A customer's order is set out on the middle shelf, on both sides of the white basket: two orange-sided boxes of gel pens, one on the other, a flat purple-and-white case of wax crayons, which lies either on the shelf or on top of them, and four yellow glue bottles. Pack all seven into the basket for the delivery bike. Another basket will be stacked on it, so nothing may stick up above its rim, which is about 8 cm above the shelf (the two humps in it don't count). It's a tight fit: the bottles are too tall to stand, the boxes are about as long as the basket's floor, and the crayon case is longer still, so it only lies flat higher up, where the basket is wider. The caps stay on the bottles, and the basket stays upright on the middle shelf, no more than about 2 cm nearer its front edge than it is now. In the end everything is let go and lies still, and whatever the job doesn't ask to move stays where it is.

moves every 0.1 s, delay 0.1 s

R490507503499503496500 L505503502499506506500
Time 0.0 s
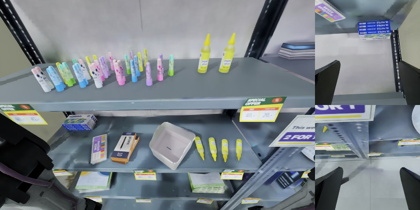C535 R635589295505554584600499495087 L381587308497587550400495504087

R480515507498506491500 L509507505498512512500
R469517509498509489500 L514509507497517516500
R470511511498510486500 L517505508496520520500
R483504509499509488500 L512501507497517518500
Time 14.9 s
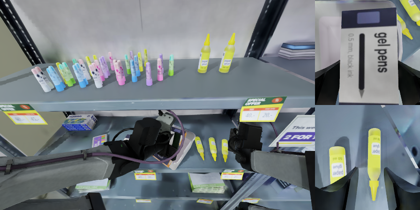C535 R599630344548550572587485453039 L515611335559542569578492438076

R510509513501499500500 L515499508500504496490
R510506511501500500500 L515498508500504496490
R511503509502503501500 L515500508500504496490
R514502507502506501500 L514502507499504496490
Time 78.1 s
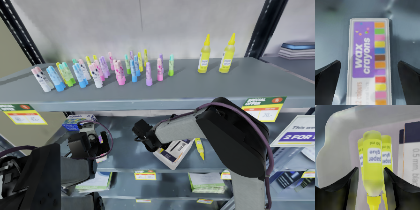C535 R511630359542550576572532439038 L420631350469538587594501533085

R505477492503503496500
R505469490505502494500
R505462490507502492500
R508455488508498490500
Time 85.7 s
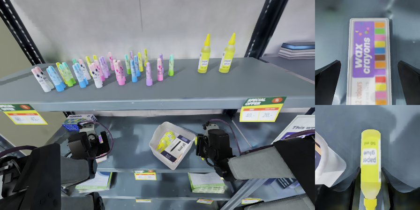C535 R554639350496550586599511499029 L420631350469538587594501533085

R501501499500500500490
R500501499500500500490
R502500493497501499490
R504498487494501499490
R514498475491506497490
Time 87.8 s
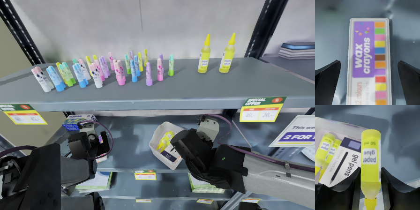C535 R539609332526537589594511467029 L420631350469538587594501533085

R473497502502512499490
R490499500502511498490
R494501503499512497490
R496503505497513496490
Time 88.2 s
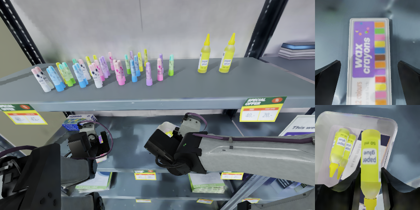C535 R527610334531540586591513461029 L420631350469538587594501533085

R494504507495511495490
R497506506496509496490
R503504504497508496490
R503503506498508496490
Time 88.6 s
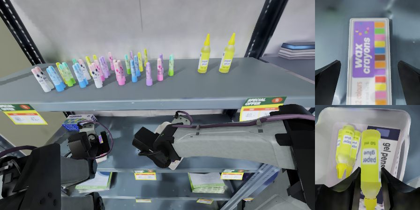C535 R520614338538545581587512452029 L420631350469538587594501533085

R503502505498506496490
R506500503498505495490
R507499502498504495490
R507499501498504494490
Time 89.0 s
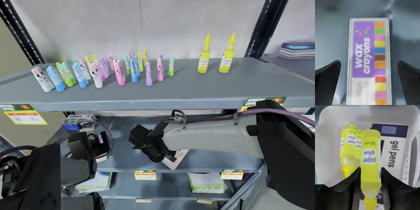C535 R517616341541548578584512448029 L420631350469538587594501533085

R507499501499504494490
R507499501499504494490
R509498500499504493490
R511497498499503493490
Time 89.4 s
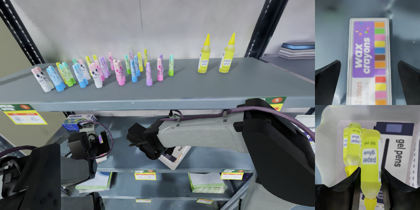C535 R515617342542550576583513446029 L420631350469538587594501533085

R513496497499503493490
R514496496499502493490
R514495496500502493490
R513495496500502493490
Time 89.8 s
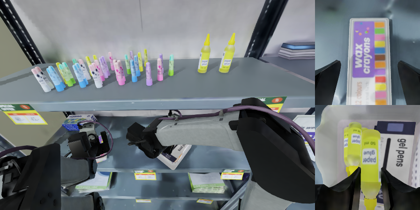C535 R514617343542550575583512445029 L420631350469538587594501533085

R513495496500502493490
R511495497500501493490
R509496498501501494490
R506497499501500495490
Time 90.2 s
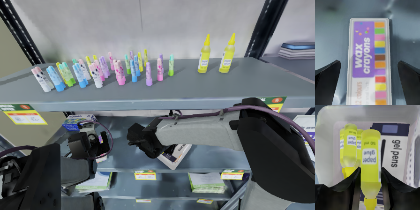C535 R516617342545550574582510444029 L420631350469538587594501533085

R503498500
hold
hold
hold
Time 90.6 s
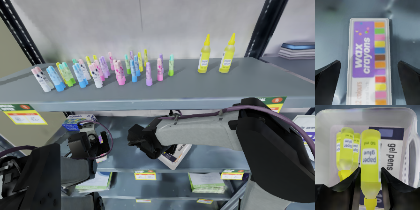C535 R518616342547547574582507443029 L420631350469538587594501533085

hold
hold
R494499514504499503490 L499499506502500498500
R489497529510498505490 L497499512504500496500
R488496530510498506490 L497498513505500496500
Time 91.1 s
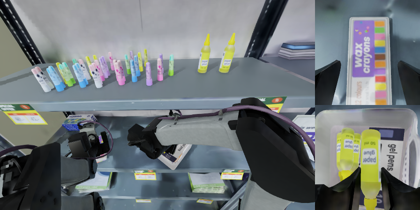C535 R518616342547547575582507444029 L420632350469539587594501533085

R485500535511498509490 L495493516506500498500
R483504534511498511490 L495487519508500500500
R485506529509498510490 L495486518508501501500
R486511525506498510490 L496491517506501501500
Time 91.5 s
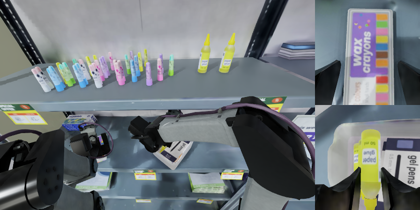C535 R515615351543543579582518445029 L420637350469543585594498535085

R487513521504497510490 L497493516505501501500
R488516519502497510490 L498495516504501501500
R489519515499497509490 L497495515504501502500
R488518511498496508490 L495494514504501502500
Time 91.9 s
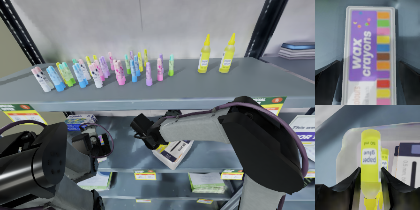C535 R513617357541541581581525446029 L420640351470545584594498535085

R489517508498496508490 L495496512502502502500
R489515507498496508490 L496498509
R491515506498497508490 L498498507
R492516506498498508490 L500498506
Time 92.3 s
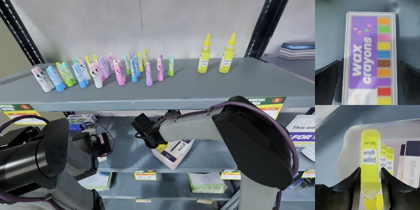C535 R511620360539544581580527447029 L419640354469544585594499535085

R492516505499498509490 L500498505
R493513504499499508490 L500498505
R493510503500498508490 L500498505
R493508503500498507490 L500498505
